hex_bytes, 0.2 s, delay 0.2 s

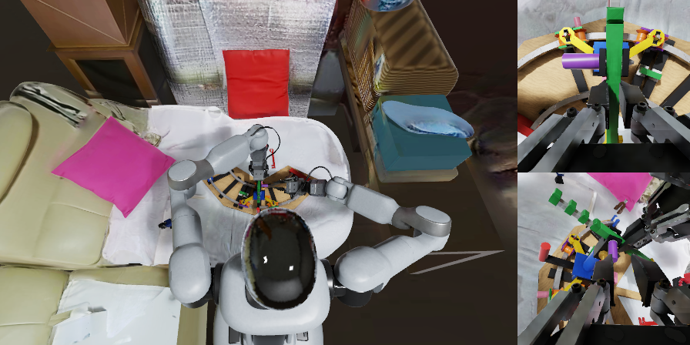R 68 1141 544, -85 44 28, 3 -48 87, 22. L -5 1190 584, 1 97 -23, -100 2 1, 13. Camera 1396, 0 88 47, 100 1 0

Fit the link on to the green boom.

800800800800800800C518057FF808800800800BD4
